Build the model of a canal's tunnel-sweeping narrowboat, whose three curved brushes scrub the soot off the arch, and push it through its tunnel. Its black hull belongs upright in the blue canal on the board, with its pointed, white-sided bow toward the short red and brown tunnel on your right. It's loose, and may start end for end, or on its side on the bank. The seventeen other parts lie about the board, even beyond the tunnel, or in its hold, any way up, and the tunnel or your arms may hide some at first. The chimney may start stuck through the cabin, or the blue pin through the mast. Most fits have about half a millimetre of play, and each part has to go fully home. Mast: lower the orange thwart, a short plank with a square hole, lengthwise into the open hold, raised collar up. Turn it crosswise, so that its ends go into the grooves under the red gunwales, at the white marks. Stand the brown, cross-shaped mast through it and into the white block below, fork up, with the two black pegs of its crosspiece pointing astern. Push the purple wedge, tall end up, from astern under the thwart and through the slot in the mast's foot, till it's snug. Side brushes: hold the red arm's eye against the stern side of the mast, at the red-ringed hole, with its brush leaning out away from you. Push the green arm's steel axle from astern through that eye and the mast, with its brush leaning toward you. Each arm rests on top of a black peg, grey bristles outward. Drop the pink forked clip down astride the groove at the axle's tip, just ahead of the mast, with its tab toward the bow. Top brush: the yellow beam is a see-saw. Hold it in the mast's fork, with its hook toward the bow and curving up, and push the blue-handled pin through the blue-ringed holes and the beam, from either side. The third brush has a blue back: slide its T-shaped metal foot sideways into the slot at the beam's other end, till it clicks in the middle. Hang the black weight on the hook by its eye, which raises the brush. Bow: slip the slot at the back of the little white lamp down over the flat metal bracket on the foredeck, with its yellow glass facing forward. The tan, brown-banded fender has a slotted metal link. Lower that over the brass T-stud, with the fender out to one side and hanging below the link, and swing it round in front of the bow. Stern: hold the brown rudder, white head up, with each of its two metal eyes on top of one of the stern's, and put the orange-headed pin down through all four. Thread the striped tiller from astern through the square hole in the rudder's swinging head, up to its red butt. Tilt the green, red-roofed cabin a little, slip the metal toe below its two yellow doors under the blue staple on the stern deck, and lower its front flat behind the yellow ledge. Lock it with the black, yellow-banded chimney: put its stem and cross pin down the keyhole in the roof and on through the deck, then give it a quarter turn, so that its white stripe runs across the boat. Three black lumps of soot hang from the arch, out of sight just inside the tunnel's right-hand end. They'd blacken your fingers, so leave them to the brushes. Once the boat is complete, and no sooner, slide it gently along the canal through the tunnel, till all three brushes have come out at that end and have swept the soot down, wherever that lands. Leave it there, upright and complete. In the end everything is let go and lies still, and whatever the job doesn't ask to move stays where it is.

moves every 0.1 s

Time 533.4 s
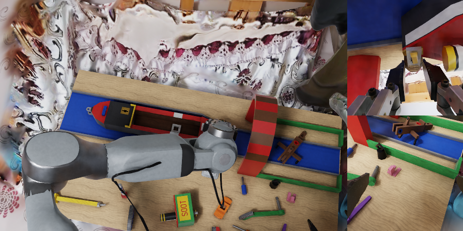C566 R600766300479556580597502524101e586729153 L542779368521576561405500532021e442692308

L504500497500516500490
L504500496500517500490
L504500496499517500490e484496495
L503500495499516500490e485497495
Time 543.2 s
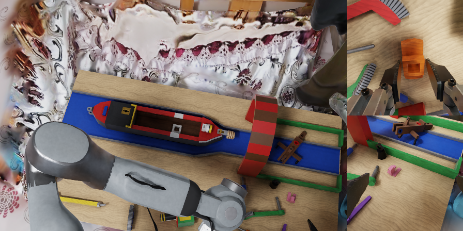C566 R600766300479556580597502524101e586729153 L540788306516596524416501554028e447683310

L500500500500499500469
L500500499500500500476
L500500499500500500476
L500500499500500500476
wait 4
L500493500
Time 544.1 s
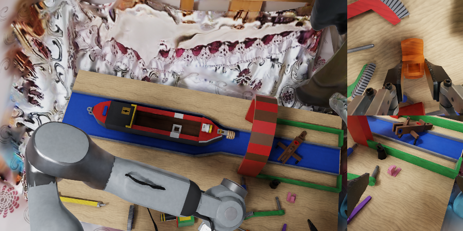C566 R600766300479556580597502524101e586729153 L540788306516596524416501554025e447683310

L500486500
L500478504501495500490
L499475505501489500490
L498475509500485499490
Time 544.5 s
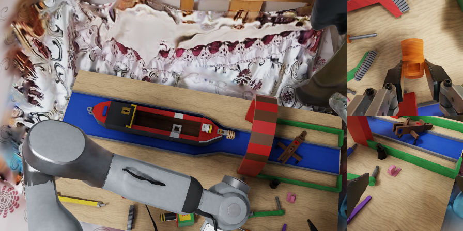C566 R600766300479556580597502524101e586729153 L539780306513596525410500544025e446679310

L497477513500482499490
L493479520501481500490
L491480524501481500490e499478499
L488481529501480500490e497473498
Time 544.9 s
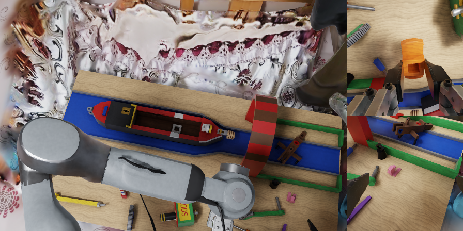C566 R600766300479556580597502524101e586729153 L536772313506596527402501518025e446675310

L485481535502480500490
L483485536501481500490
L484486535501481500490e494479496
L489490525501488500490e500475497
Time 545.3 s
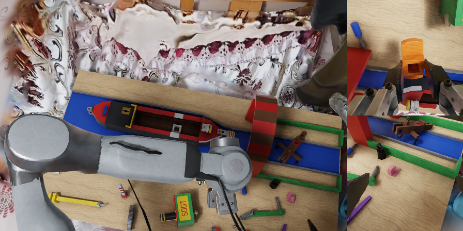C566 R600766300479556580597502524101e586729153 L530767325499596528400501492025e443668309

L488491528502489501490
L484493530500485501490
L487494526500487500490
L488493528501487500490e500483497
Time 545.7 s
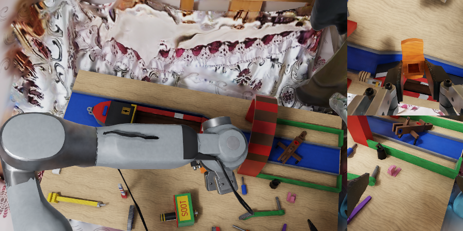C566 R600766300479556580597502524101e586729153 L525765334494596526403500475025e442664308

L485493531501484500490e503480497
L486493530502488501490
L486497528501487500490
L483498531500483500490
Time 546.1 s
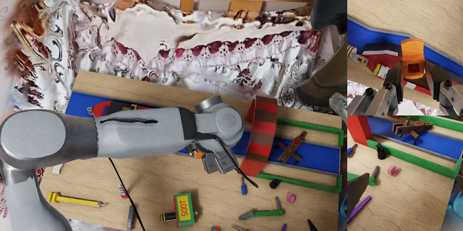C566 R600766300479556580597502524101e586729153 L519763344489596526410501457026e443660308

L486499525500487500490e504491499
L487501524500487500490e507490500
L484500530501484501490
L482503535501480501490
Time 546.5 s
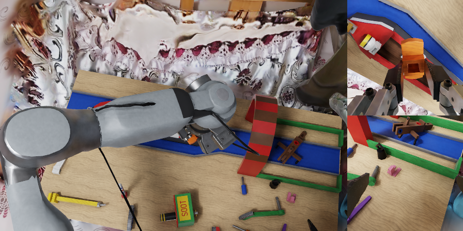C566 R600766300479556580597502524101e586729153 L514763355483596522421501438026e445659308

L484506530501480501490
L491506517500488500490
L492507514500488500490
L492509514500485500490e513499502
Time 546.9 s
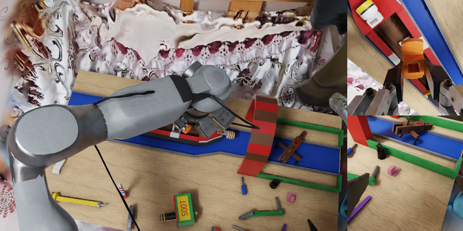C566 R600766300479556580597502524101e586729153 L510766361479596518436501423026e447661309

L494508512500488500490e513496502
L493507512501490502490
L495507509501489501490
L496510506500490500490
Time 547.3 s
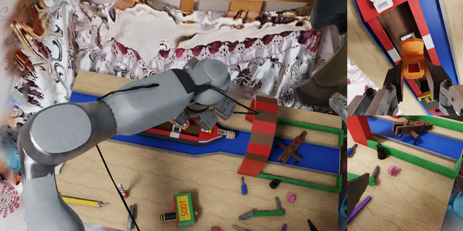C566 R600766300479556580597502524101e586729153 L508769365476596515449501414026e452662310

L496508505500492500490
L498507503500495500490
L499507502500497500490e508497500
L499507501e508496500
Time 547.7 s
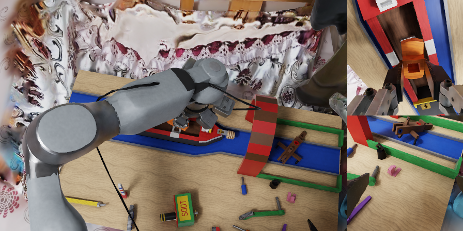C566 R600766300479556580597502524101e586729153 L508772365476596512455500411026e453663310

L497505504501498502490
L498503503
L499503501
L498501501
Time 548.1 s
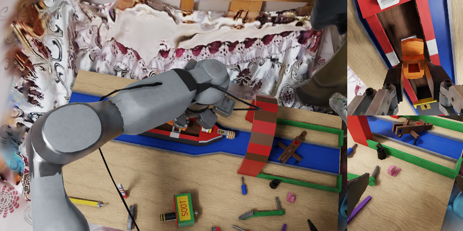C566 R600766300479556580597502524101e586729153 L507773366475596512456500410026e455663311

L498501502
L499500502
hold
hold
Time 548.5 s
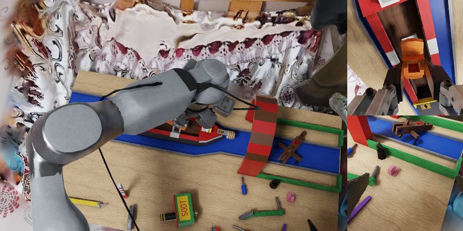C566 R600766300479556580597502524101e586729153 L507773366475596512456500410026e455663311

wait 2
L500504500
L500508500
L499511499500501500490
L499511500
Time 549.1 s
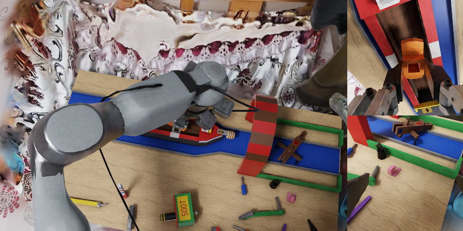C566 R600766300479556580597502524101e586729153 L507776366475596513456500410026e455665311

L500509500500502500490
L499508500
L500504500
L500505500
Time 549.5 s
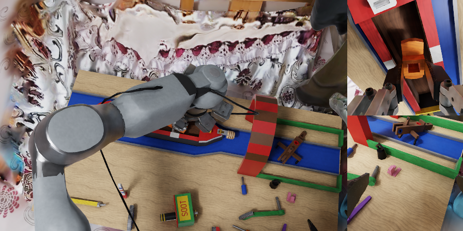C566 R600766300479556580597502524101e586729153 L507779366475596513454500411026e455666311

L500506500
L499507500500501500490
L499505500
L500502500
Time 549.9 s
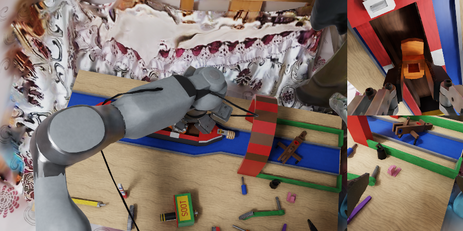C566 R600766300479556580597502524101e586729153 L507781366475596513454500411026e455668311

hold
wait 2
L500500501500504500490
L500500501500507500490
L499500500500511500490
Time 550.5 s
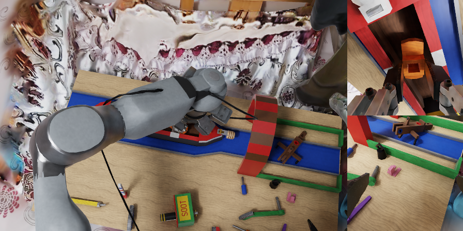C566 R600766300479556580597502524101e586729153 L507781366476596515447500415026e455667311

L498499500500515500490
L498498500500516500490
L499498500500516500490
L500499500501516500490e487502498
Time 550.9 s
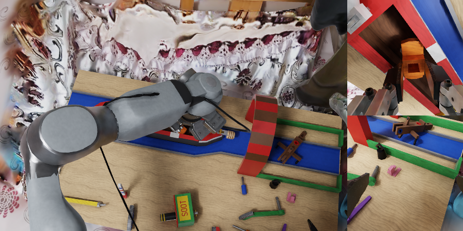C566 R600766300479556580597502524101e586729153 L507781366480596520429500430026e452665310

L500499500501516500490e485504498
L502500497499515499490
L502500498499515499490
L501499499500516499490
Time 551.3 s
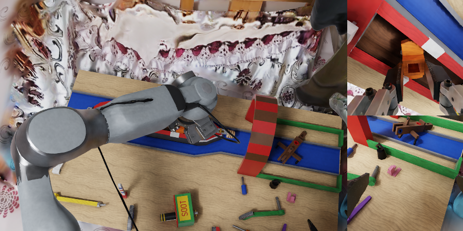C566 R600766300479556580597502524101e586729153 L508781366486596524415501448026e447666310

L500499498500516500490
L499499498500515500490e487504498
L499499499500515500490e486506497
L501500498500515499490
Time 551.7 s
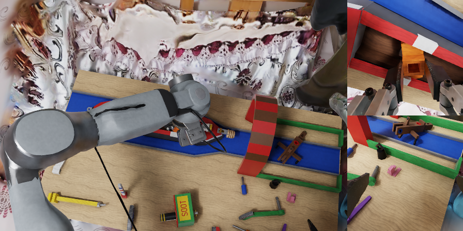C566 R600766300479556580597502524101e586729153 L507781366492596527405501468026e442666309

L503500498500516499490
L500499498500516500490
L498499499500516500490
L498499499500515500490e489503497
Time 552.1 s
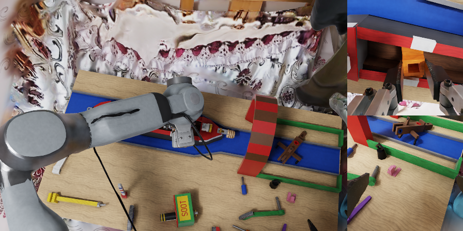C566 R600766300479556580597502524101e586729153 L508781366499596529400501492026e439665307

L498499500500515501490e489504497
L501500499499515500490
L502500499500515499490
L500499499500513499490
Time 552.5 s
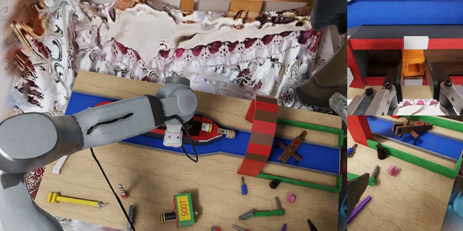C566 R600766300479556580597502524101e586729153 L508781366505596528401501514026e436666306

L499499499500510500490
L498499500500505500490
hold
hold
